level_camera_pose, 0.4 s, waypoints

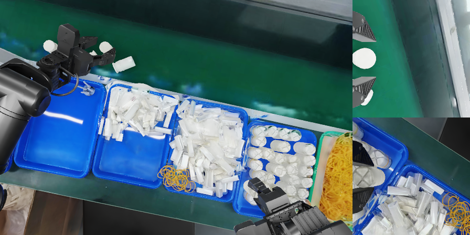R 251 752 -200, -1 100 -1, -38 0 92, 38. L -235 832 272, 33 77 55, 85 1 -52, 64. Camera 920, 1 100 3, 100 -1 0
R563688200499600499462500592038 L441708318533577555585501448064

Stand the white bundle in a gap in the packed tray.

R563691200499600499462500592026 L441710318533577554585501448066
